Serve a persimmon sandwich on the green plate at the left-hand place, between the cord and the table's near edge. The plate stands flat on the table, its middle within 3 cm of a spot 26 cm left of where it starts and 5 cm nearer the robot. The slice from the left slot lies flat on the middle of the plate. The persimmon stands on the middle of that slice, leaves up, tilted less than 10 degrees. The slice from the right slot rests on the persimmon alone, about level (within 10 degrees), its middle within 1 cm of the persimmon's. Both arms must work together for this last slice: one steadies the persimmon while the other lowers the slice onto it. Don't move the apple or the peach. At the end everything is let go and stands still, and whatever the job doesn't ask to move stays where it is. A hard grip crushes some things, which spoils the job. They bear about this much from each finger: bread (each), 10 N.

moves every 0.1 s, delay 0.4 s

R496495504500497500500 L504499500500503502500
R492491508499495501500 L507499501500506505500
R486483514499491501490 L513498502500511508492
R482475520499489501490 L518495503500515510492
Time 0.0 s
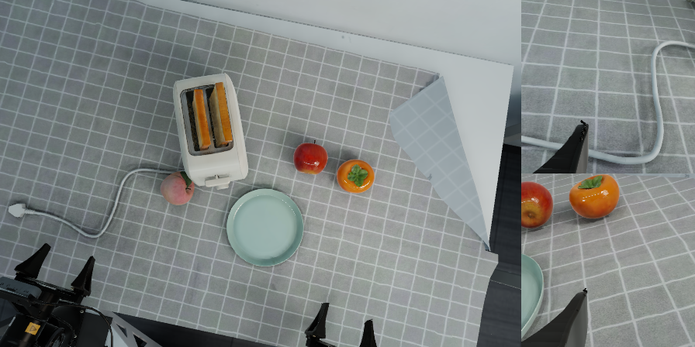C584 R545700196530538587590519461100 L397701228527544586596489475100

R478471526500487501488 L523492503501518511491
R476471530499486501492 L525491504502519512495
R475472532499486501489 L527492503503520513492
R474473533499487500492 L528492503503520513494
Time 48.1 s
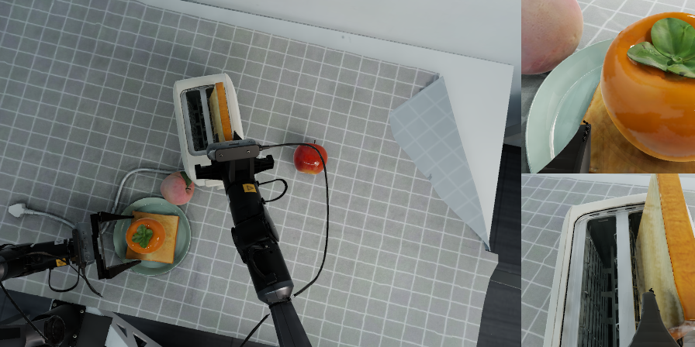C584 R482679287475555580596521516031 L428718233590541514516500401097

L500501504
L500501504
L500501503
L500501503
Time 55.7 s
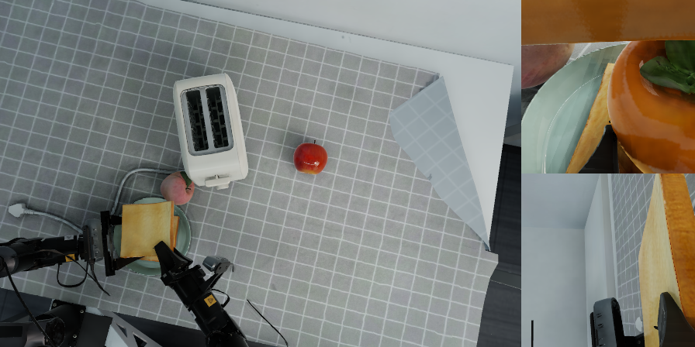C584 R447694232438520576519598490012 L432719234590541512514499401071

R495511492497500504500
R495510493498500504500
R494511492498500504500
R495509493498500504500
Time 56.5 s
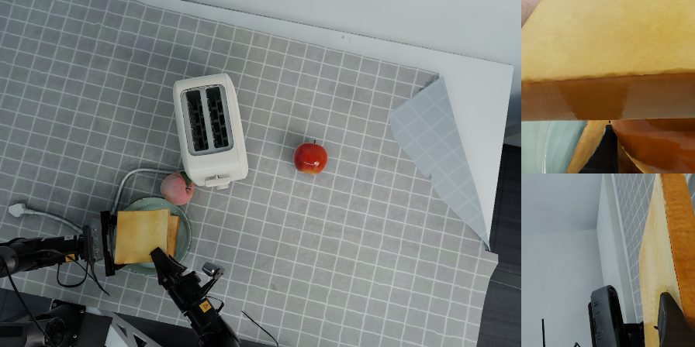C584 R443698229437516576506599484012 L432719234590541512514499401071

R499504497
R499503497
R500503498
R501502498
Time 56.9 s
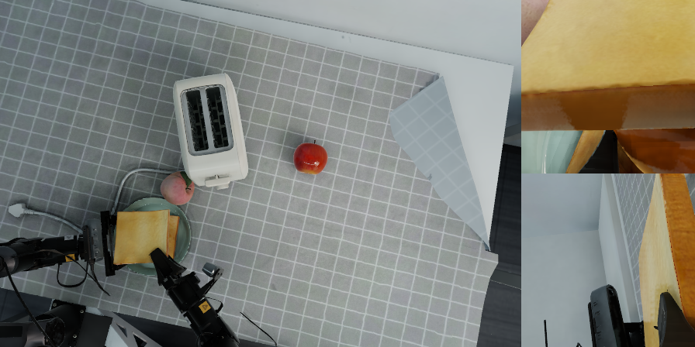C584 R443699229438516577504599483012 L432719234590541512514499401071

R501502499
R501502499
hold
hold
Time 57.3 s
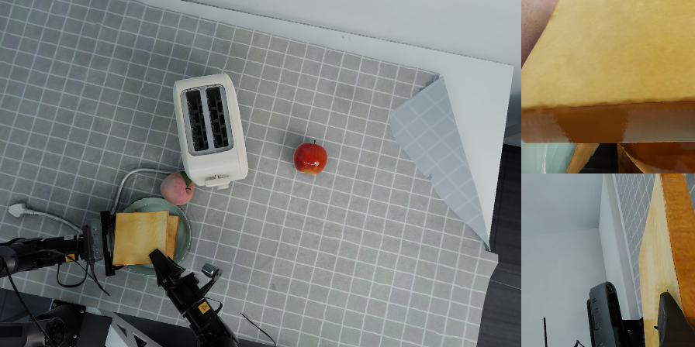C584 R443699228437515576504599484012 L432719234590541512514499401071

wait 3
R497503498
R493506496
R493508496
R494506498
R495503501
R496502501
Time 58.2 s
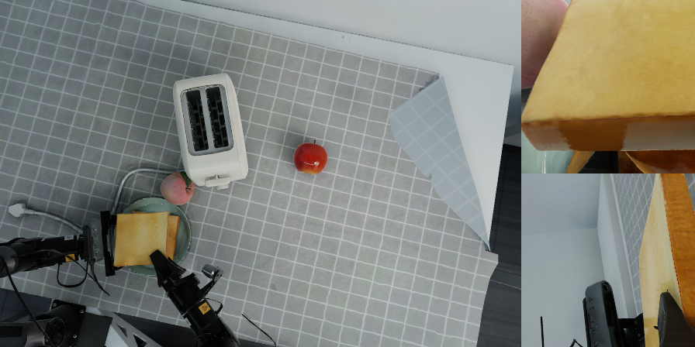C584 R443700227437516576505598483012 L432719234590541512514499401071

R497501501
R497500501
R497500501
R497500501
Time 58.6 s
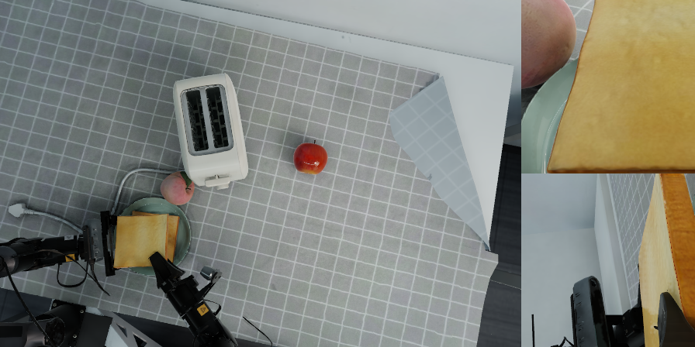C584 R442703226437516576505599483012 L432719234590541512514499401071

R497500501500500500517
R497500501500500499517
R498500500500500499509
hold
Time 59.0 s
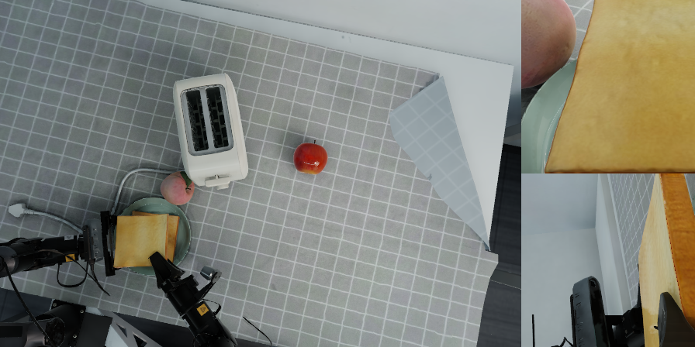C584 R442703226438516577505599484012 L432719234590541512514499401071

hold
hold
R503499497500500500512
R506499493500500500512
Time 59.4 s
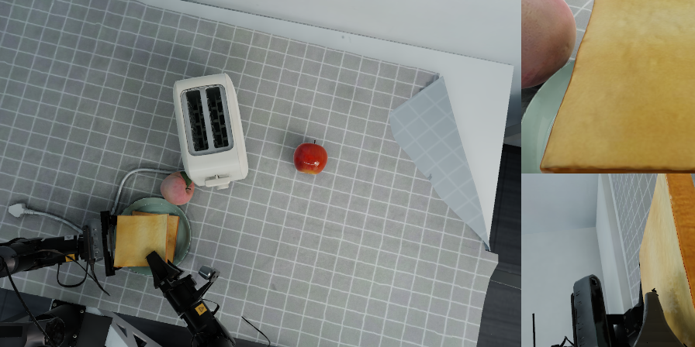C584 R441703226437515576504599484028 L432719234590541512514499401071

R511498487499500499506
R516497483
R520492479
R522488477499500500500
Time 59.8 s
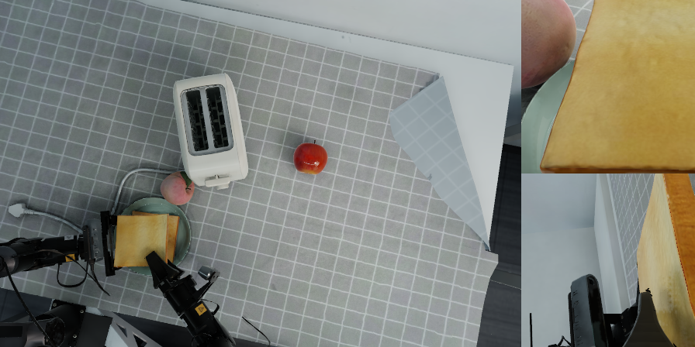C584 R441704226437516576505598483037 L432719234590541512514499401071

R524480475501500501530
R525475474502501501530
R518483482502501501516
R515484487501501500532 L500500500500500500529
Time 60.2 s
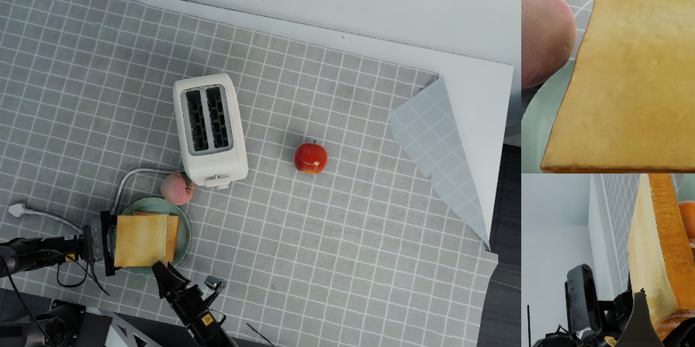C584 R445703220437519576507598482040 L432719234590541512514499401071

R514482488501500500531 L500500500500500500529
R511486490501500500516 L497499499500497500518
R507494495 L494498499500495500500
R504500498 L489497500500491500500
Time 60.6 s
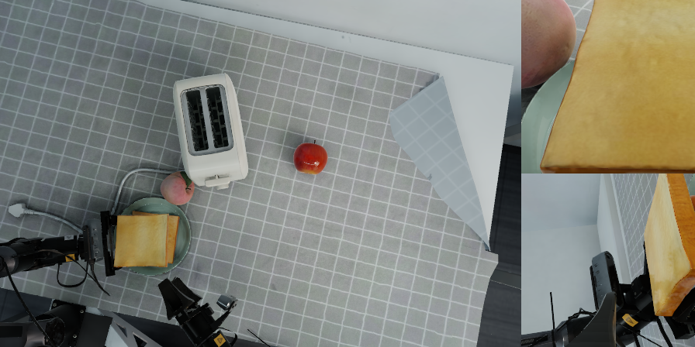C584 R451696213437516576505598483076 L432719234590541512514499401076

R504502499 L485496501501488501500
R503501499 L480493504501484501500
R503501499 L477491506501483501500
R503501499 L483493505501487501500
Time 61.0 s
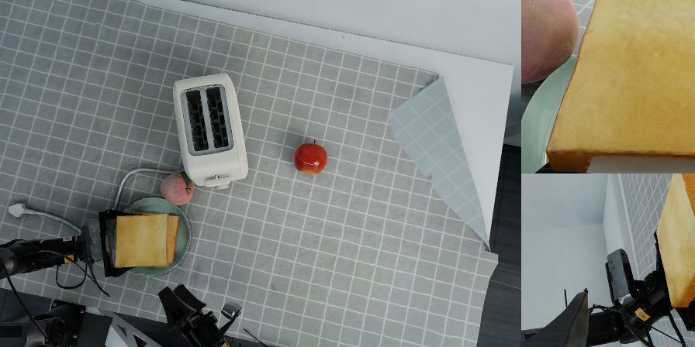C584 R453691211437515577504599484099 L430719234590541515517499401098

L485494505501489501500
L485494505500490500500
L485494505500490500500
L488494504500492500500
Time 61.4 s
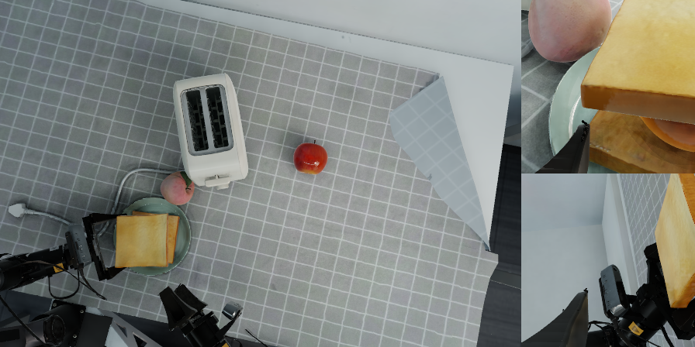C584 R454691210437515577505599484099 L424717235586541530533499406098

L491495502500494500500
L492495501499495500500
L493495500499495500500
L493496500499495500500
